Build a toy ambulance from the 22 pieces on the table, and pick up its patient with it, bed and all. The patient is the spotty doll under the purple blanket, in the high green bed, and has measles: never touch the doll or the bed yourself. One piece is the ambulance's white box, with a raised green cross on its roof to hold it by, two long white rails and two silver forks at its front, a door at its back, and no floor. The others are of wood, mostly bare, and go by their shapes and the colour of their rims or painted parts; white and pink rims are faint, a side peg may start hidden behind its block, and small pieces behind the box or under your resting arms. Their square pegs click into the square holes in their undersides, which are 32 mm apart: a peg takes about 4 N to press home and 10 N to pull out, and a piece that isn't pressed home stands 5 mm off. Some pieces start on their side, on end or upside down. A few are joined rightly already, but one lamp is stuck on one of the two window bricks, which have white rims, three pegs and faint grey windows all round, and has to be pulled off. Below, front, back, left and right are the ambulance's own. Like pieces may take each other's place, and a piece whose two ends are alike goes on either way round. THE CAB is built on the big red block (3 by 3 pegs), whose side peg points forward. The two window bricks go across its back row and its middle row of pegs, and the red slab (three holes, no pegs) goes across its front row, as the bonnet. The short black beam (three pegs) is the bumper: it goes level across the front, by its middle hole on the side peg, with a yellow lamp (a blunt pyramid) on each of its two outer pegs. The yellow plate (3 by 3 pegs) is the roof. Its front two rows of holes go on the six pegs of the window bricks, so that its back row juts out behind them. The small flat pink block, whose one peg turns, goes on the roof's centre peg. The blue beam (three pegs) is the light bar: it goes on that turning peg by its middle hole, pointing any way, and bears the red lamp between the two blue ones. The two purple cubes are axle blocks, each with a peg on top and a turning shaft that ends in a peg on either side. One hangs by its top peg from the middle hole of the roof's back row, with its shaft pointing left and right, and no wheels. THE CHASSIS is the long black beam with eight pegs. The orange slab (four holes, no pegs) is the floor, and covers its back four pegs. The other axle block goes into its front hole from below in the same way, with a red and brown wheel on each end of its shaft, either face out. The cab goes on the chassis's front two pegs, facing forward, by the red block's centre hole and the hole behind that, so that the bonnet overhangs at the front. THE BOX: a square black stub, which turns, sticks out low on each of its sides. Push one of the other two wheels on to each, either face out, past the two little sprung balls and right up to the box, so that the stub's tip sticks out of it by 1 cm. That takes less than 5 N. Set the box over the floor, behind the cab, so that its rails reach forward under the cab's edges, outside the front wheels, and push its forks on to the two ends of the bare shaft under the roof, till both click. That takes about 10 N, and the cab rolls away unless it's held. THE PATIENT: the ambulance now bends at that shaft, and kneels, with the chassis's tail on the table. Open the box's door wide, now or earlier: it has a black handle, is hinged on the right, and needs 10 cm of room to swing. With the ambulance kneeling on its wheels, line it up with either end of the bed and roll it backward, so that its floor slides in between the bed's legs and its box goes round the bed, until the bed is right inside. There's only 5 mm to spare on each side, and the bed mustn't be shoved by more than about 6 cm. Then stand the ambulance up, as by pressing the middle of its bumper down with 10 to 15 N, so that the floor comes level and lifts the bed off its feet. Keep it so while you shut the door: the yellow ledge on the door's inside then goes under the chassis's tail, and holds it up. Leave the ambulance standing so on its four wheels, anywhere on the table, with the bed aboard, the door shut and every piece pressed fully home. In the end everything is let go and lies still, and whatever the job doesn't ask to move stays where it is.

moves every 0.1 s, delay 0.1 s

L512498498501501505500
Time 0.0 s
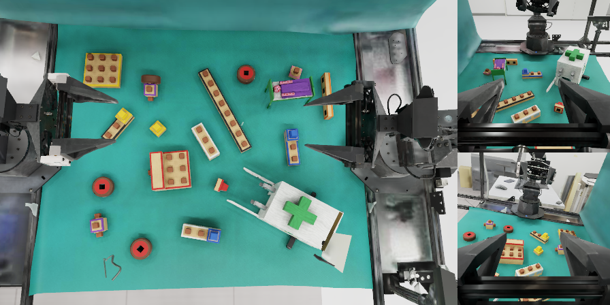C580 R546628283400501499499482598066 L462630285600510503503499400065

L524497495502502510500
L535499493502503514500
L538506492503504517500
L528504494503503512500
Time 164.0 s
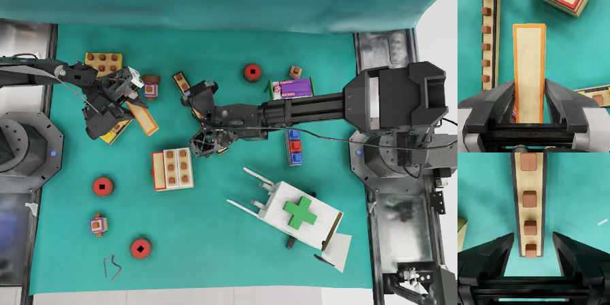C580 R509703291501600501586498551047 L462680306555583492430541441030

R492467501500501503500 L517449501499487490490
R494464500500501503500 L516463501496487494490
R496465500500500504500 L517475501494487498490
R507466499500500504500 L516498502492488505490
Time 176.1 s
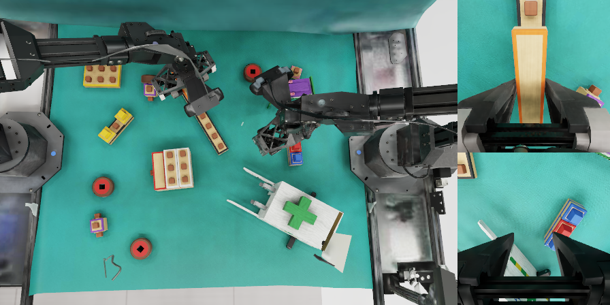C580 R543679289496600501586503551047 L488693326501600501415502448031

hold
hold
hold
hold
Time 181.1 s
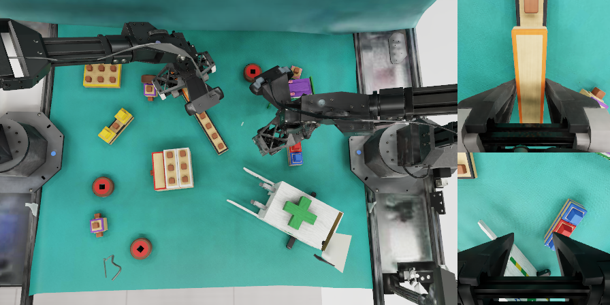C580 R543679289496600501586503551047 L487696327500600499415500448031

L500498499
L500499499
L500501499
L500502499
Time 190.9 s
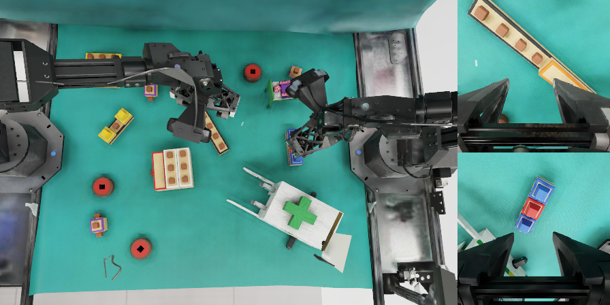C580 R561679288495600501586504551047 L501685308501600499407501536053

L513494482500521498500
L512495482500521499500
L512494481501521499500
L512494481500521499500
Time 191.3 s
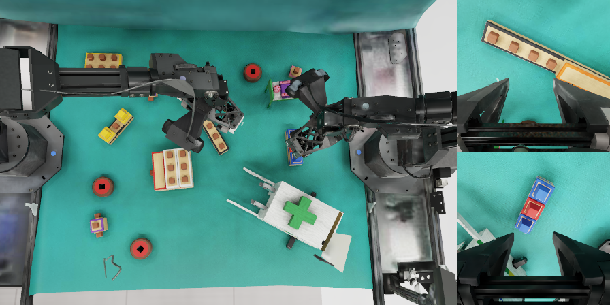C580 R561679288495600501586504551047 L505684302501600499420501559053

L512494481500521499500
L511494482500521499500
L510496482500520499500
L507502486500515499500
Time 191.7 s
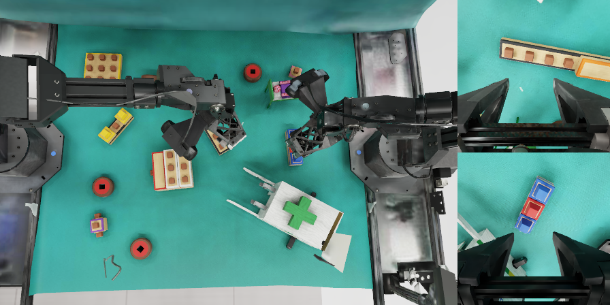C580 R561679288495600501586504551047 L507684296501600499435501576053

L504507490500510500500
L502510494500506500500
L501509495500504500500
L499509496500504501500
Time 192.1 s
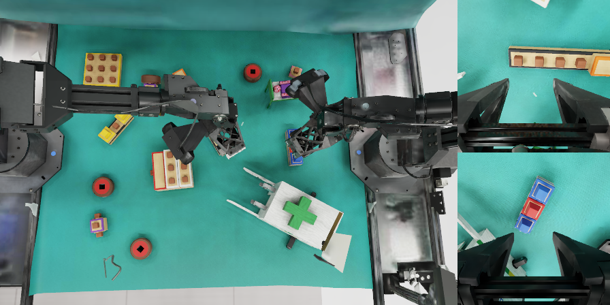C580 R561679288495600501586504551047 L508686293501600499445501584053

L497510495500504501500
L498507496500503501500
L499506498
L499507499
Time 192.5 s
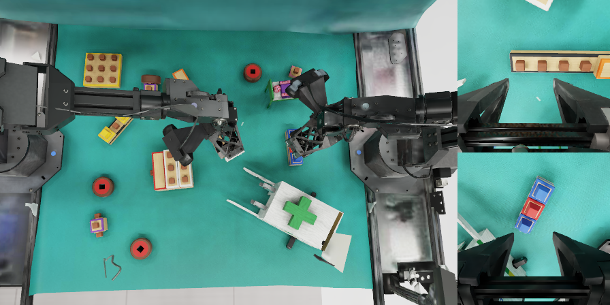C580 R561679288495600501586504551047 L508689292500600499448501585053

L499507500
L498505500
hold
hold
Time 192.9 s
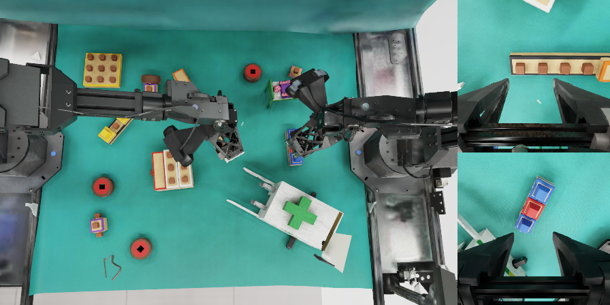C580 R561679288495600501586504551047 L508690292500600499448501585053

hold
hold
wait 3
L501508501
L502516501
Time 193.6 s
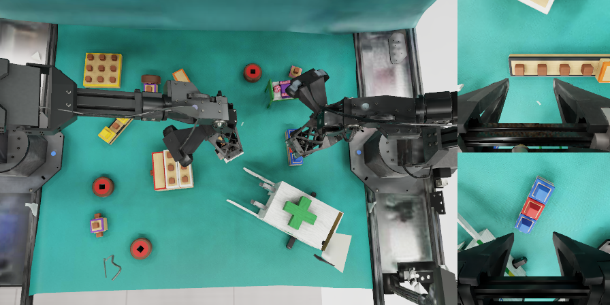C580 R561679288495600501586504551047 L508691292500600499448501586053

L502520500
L501519500
L500516501
L500513500
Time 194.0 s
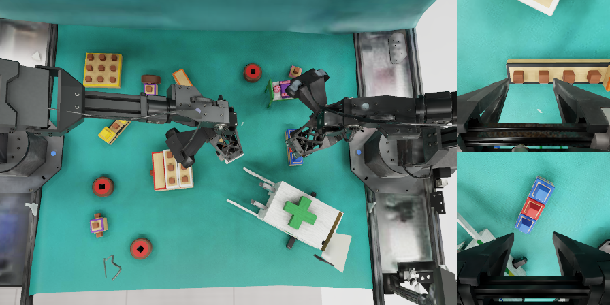C580 R561679288495600501586504551047 L508698292500600499448501586053

L500509500
L500508500
L500505500
hold
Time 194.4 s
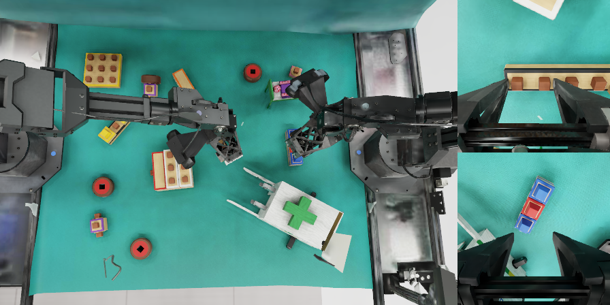C580 R561679288495600501586504551047 L508700292500600499448501586053

hold
hold
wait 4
L499500500500500500460
L500500500500500500460
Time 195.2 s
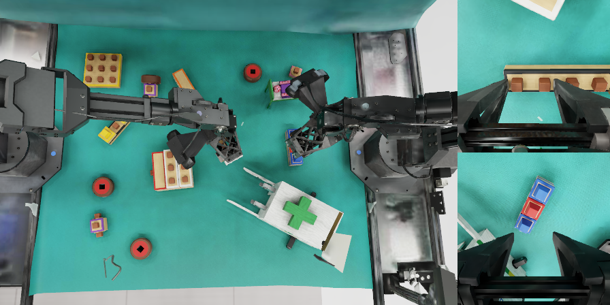C580 R561679288495600501586504551047 L508701292500600499448501586049

L500500500500500500460
L499501500500500501460
L500500500500500500460
L504482501501499497490
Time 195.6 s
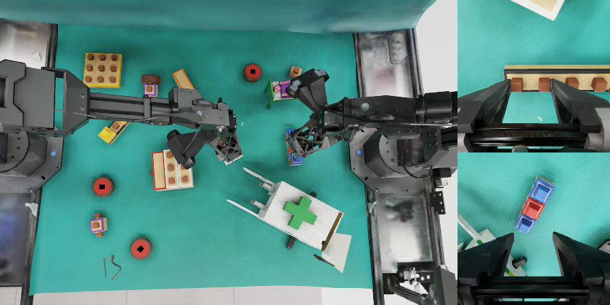C580 R561679288495600501586504551047 L508701292500600499448500586045

L508461504501499495490
L502451506502496494490
L496445509502494493490
L488443516503489491490
L481443522504485490490
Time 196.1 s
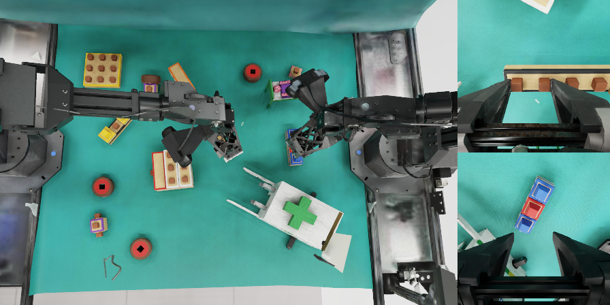C580 R561679288495600501586504551047 L507689293504600501445501584045

L476451528505481491490
L473464530504480493490
L480479521503486496490
L477486521503485497490
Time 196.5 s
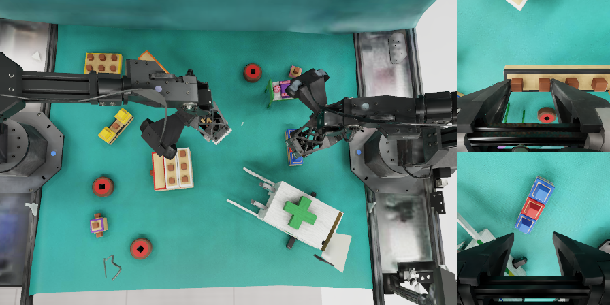C580 R561679288495600501586504551047 L498676301510599507428502570045

L473490523504482498490
L479491518503486498490
L477492521503485498490
L472495521503482498490
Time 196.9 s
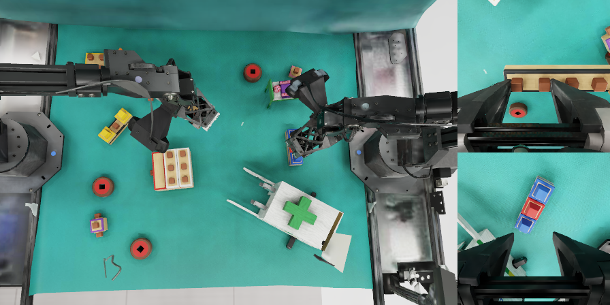C580 R561679288495600501586504551047 L490675307509599512418500557045

L479494517503486497490
L476495518503486498490
L470496519504483498490
L476495516503486498490
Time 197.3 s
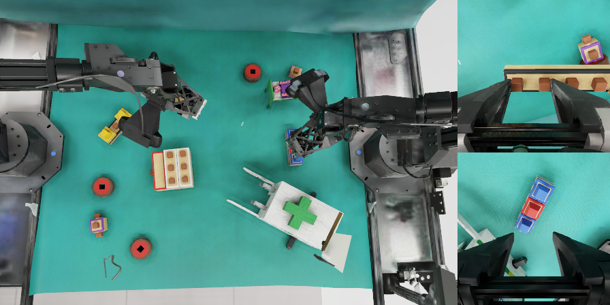C580 R561679288495600501586504551047 L481675312507598516408500540045

L474497516503485498490
L469499516504483497490
L475499513503486498490
L474502514503486498490
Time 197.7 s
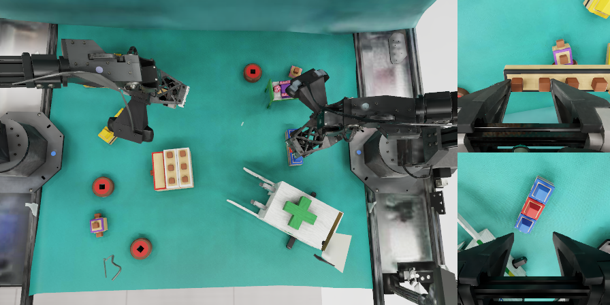C580 R561679288495600501586504551047 L471675316505598521403500523045

L472506513503485499490
L474506512503487500490
L481509511502490500490
L486512509501493500490
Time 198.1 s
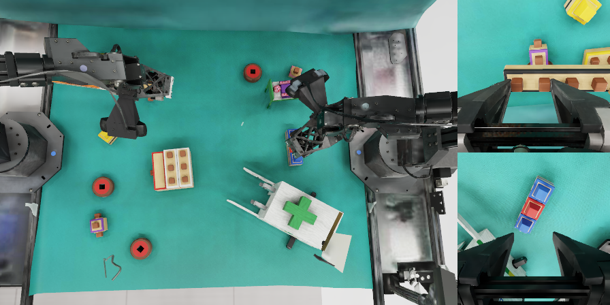C580 R561679288495600501586504551047 L463678320502597524400499509045

L489513508501494500490
L491511507501495501490
L493510506501496501490
L494510505501497501490
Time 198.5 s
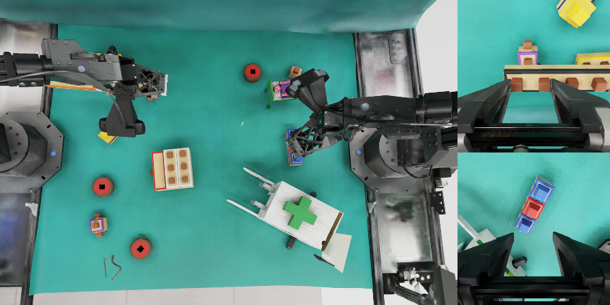C580 R561679288495600501586504551047 L460682321501597524400499505045

L494510506500496501490
L495508504
L496509504
L497510504
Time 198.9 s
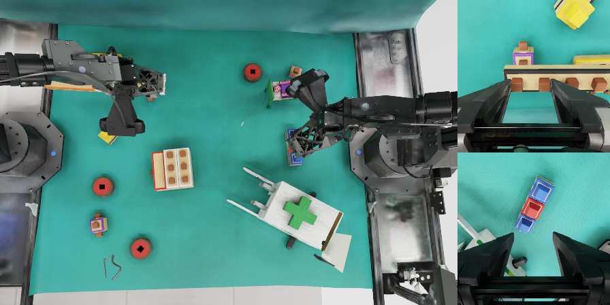C580 R561679288495600501586504551047 L459683322500597525400499503045

L498509504
L498506504
L498505502
L499503502
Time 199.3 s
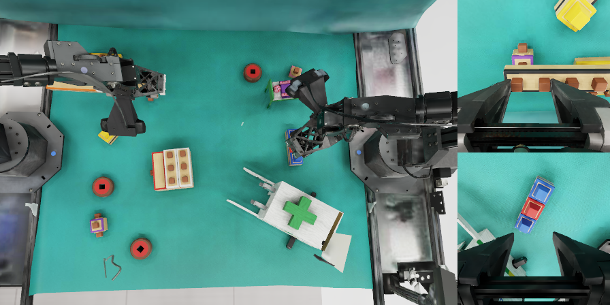C580 R561679288495600501586504551047 L459685322500597524400499502045

L498503503
L499502502
hold
hold
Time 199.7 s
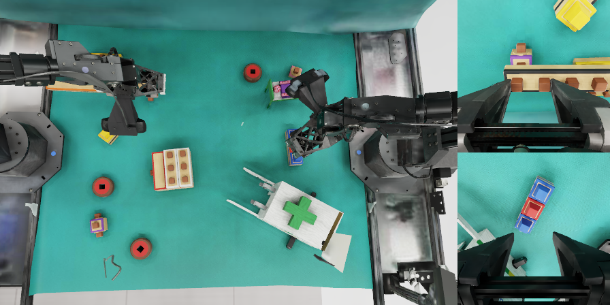C580 R561679288495600501586504551047 L458686323499597524400499501045

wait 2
L500499500502502498490
L500499500504503496490
L499501500503502497490
L500502500501501499490
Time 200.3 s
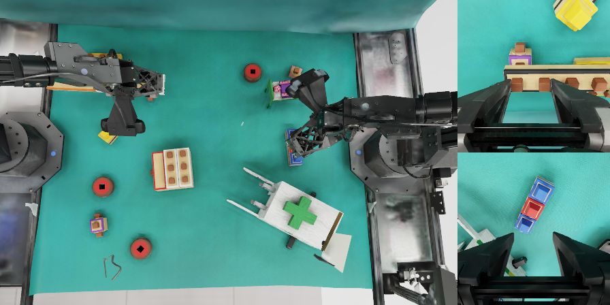C580 R561679288495600501586504551047 L458687324501596527400501502045

L499503500
L499504500
L500505500
L499505500
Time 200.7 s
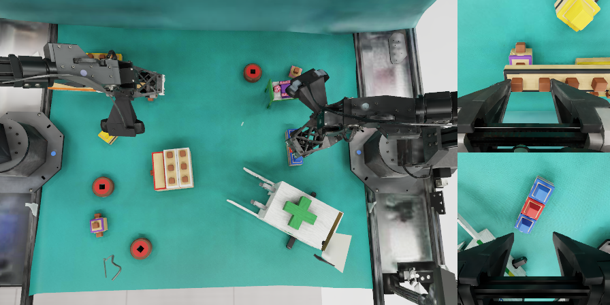C580 R561679288495600501586504551047 L458688324502596527400501503045

L499505500
L498504500
L499502501
L499502500
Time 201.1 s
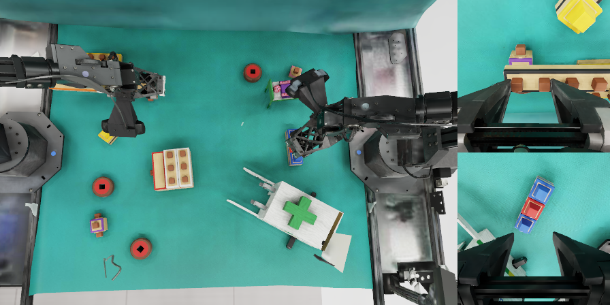C580 R561679288495600501586504551047 L458689324502596527400501503045

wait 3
L499501500
L498500500
L499501501
L499501501
L499502500
L500502500
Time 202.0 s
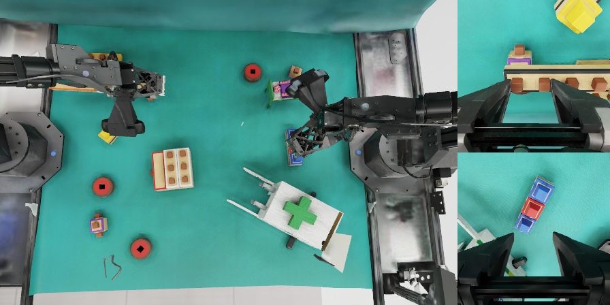C580 R561679288495600501586504551047 L458689324501596527400501503045

L499503500
L499503500
L500502501
L499503501
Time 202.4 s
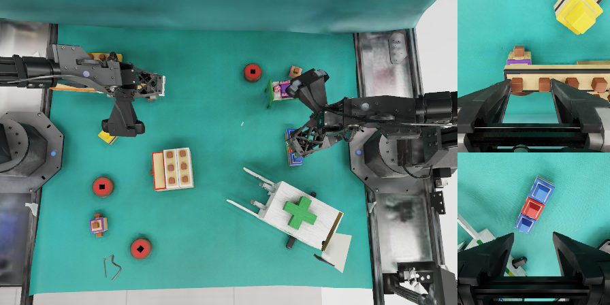C580 R561679288495600501586504551047 L458690324501596527400501503045

L500504501
L500503501
L500503501
L499503501
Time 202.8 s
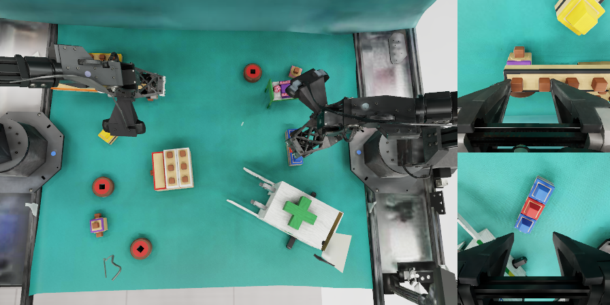C580 R561679288495600501586504551047 L458691324502596527400501503045

L499504500
L498505501
L497505501500499502490
L497506501
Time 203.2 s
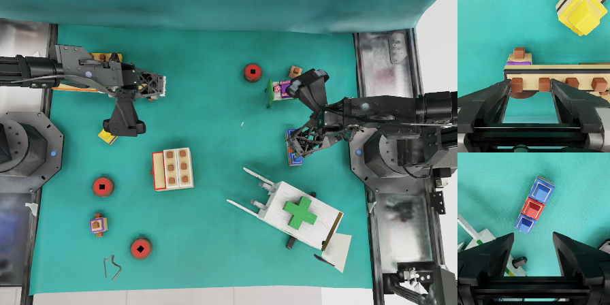C580 R561679288495600501586504551047 L458692325502596527400501503045

L496505501
L495505501
L494507501499499502490
L500500500500500500490
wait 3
L506485501500501499490
L514469501501503497490
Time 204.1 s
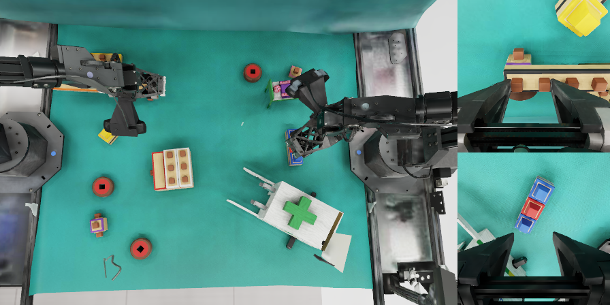C580 R561679288495600501586504551047 L458692325500596527400500503045

L527469497500509496490
L537476490498514497490
L543484484497518497490
L545490479497519497490
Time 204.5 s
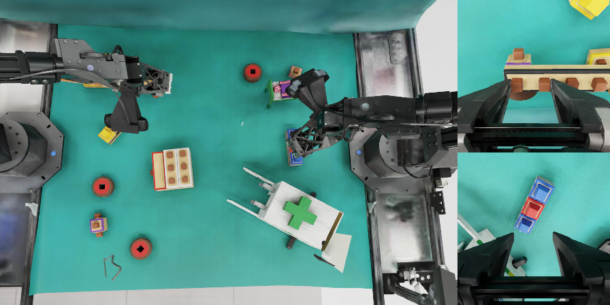C580 R561679288495600501586504551047 L466685324505597525401501515045

L537492484498515497490
L536493482498515497490
L538493480498517497490
L534493481498515497490
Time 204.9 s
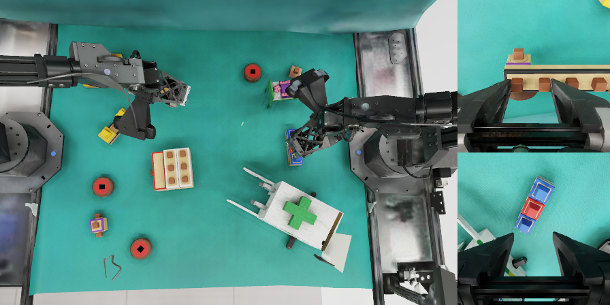C580 R561679288495600501586504551047 L476684319510597521405503531045

L535492479498516497490
L538491476498518496490
L533492479498515497490
L534491476499515496490
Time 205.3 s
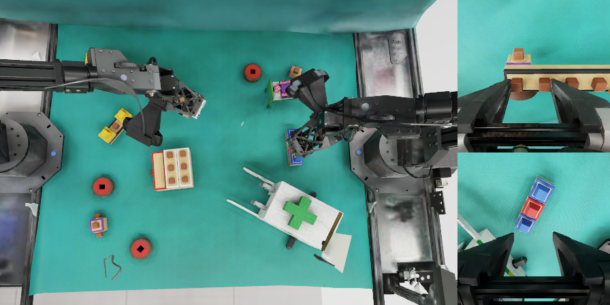C580 R561679288495600501586504551047 L487684312515598516413505550045

L536492474498517496490
L531491476499515496490
L532491473498516495490
L534491471498518495490
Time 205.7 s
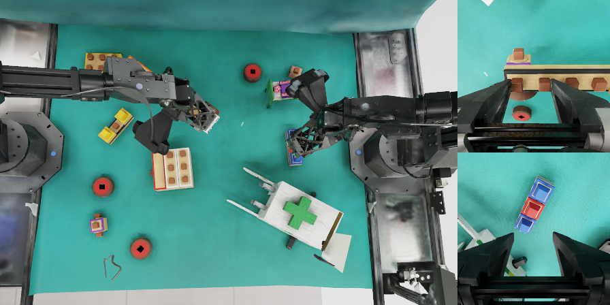C580 R561679288495600501586504551047 L496684305519598511423508564045

L530490476498515495490
L530490472499515495490
L531490470499516494490
L527490473499514495490
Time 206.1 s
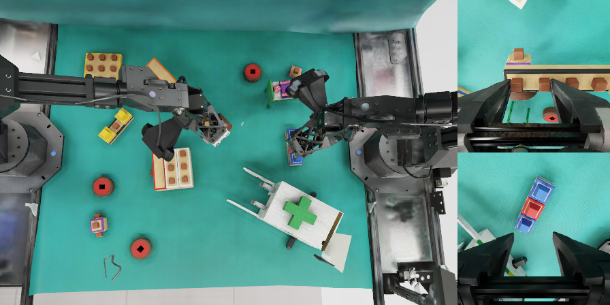C580 R561679288495600501586504551047 L504684298523597506436511576045

L523496476499512495490
L520499480499510495490
L518502482499509495490
L517499483499508496490
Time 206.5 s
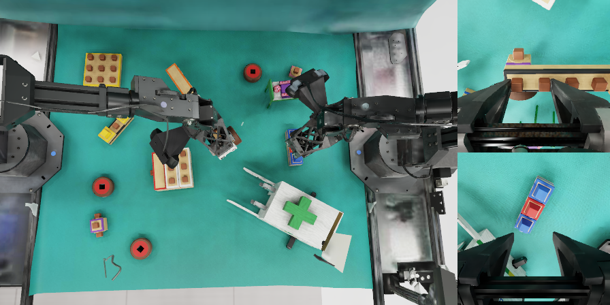C580 R561679288495600501586504551047 L509687292525597502446513583045

L514495486499506496490
L509494490499503497490
L505496492500502497490
L503498493500502498490
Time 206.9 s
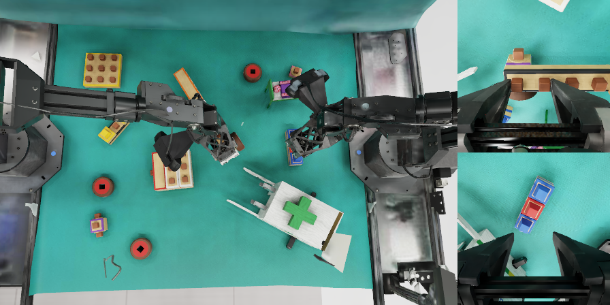C580 R561679288495600501586504551047 L511688290526597500449514585045

L501500493
L499502493
L500500493500502500490
L500498494
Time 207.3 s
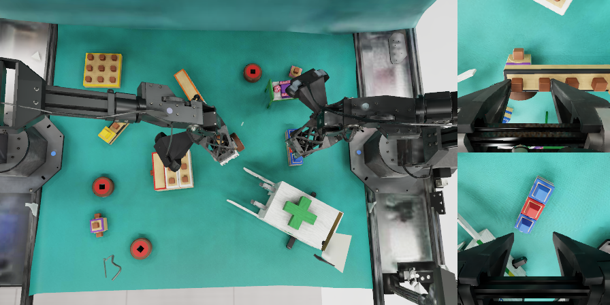C580 R561679288495600501586504551047 L510690290526597500449514585045

L501496495
L503493495
L503494495
L503493495
L504492495
L503493495
L504493496
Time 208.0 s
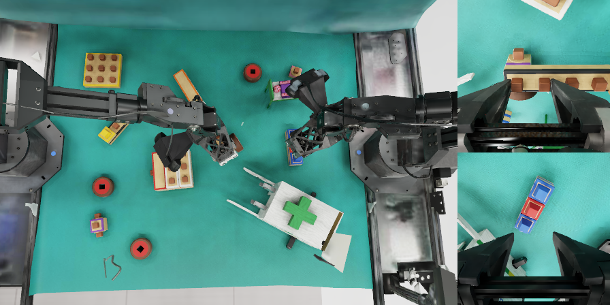C580 R561679288495600501586504551047 L510691290525597500449513585045

L503494496
L503493497
L502494499
L503495500
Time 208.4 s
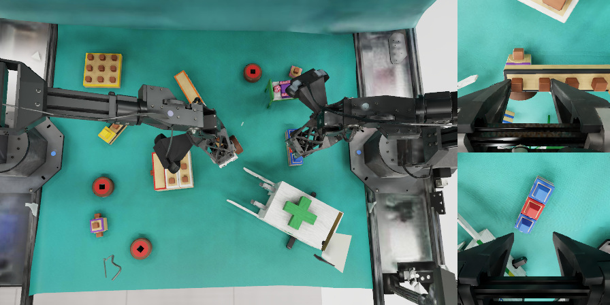C580 R561679288495600501586504551047 L510691289525597500450513586045

L503494500
L502496500
L501496501
L500498501
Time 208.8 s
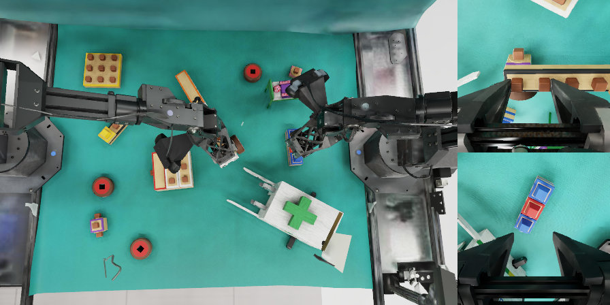C580 R561679288495600501586504551047 L511689289526597500450514586045

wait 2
L499502501
hold
L500504501500499500490
L500508501499498500490
L500510501
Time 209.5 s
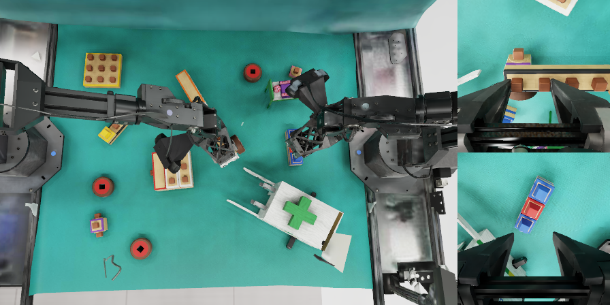C580 R561679288495600501586504551047 L511689289527596500450514586045

L499512501
L497513501
L496514502
L495514502500499503514
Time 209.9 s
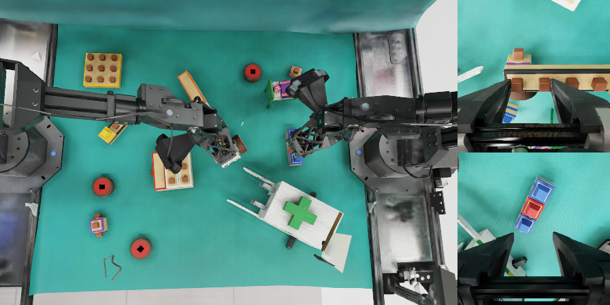C580 R561679288495600501586504551047 L512689289529596499451516586045

L494514501500499503512
L494514501500499503510
L494514501500499504500
L495514502500499504500
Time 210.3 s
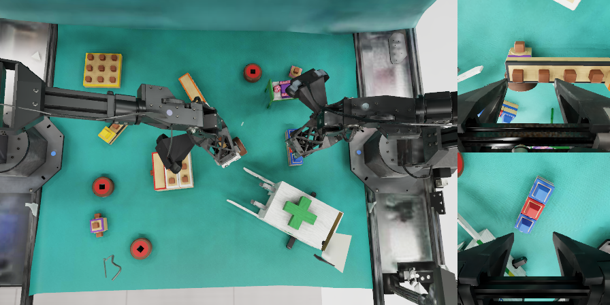C580 R561679288495600501586504551047 L512689289529596500451515586056

L495511501500499503500
L497507501
L498504501
L499493501500500500500
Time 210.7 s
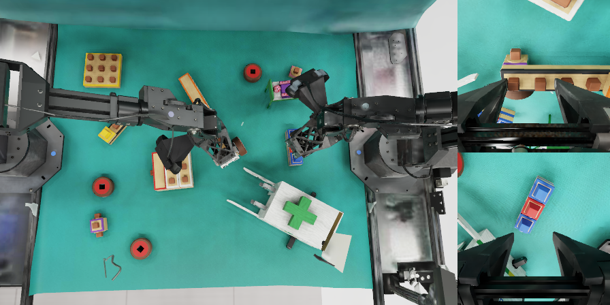C580 R561679288495600501586504551047 L511692289527596500450514585056

L499483501500500498500
L497474500
L496466499
L498460501499497497500
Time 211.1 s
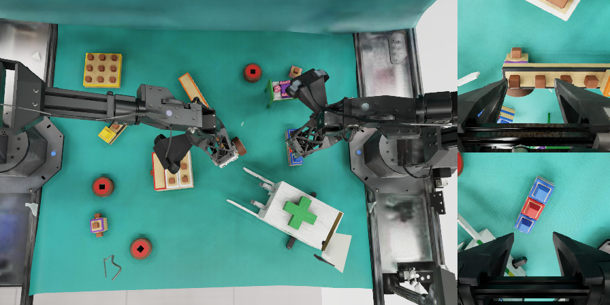C580 R561679288495600501586504551047 L510687289526596500450514585056

L500458501499495496500
L498470502497489497500
L497480502496485498500
L498488502495482499500
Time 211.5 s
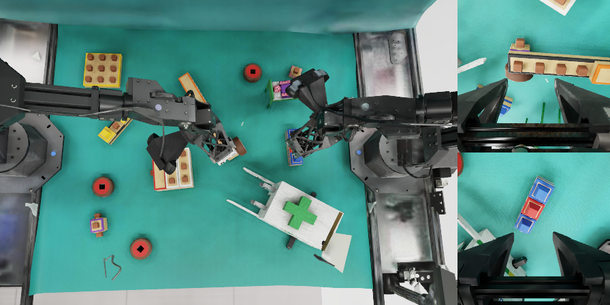C580 R561679288495600501586504551047 L508680289527596500440517578056

L499491503494481499500
L500491503494480498500
L500491504494480498500
L500490504495480498500
